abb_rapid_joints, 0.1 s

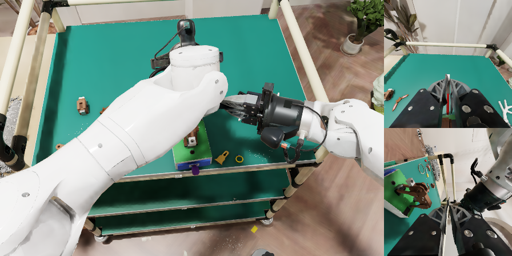R joints -20 -38 -3 -72 -22 -42 -20, 551 -93 210, 41 90 -13, 12 9 99, 9. L joints 15 -86 -16 -58 -100 22 60, 687 -22 227, 81 2 -59, 4 -100 2, 6. Camera 179 6 746, 51 -5 -86, -9 -100 1
T_ROB_R: MoveAbsJ [-20.2,-37.8,-3.3,-72.5,-22.4,-41.7,-20.0], vmax, fine, tool0;
T_ROB_R: g_MoveTo 8.6;
T_ROB_L: MoveAbsJ [15.4,-85.6,-15.8,-58.3,-99.9,22.3,60.5], vmax, fine, tool0;
T_ROB_L: g_MoveTo 6.2;

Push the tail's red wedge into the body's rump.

T_ROB_R: MoveAbsJ [-20.3,-36.4,-3.7,-75.6,-15.9,-38.8,-15.3], vmax, fine, tool0;
T_ROB_R: g_MoveTo 8.0;
T_ROB_L: MoveAbsJ [15.6,-89.2,-14.8,-49.4,-99.2,22.7,56.3], vmax, fine, tool0;
T_ROB_L: g_MoveTo 0.0;
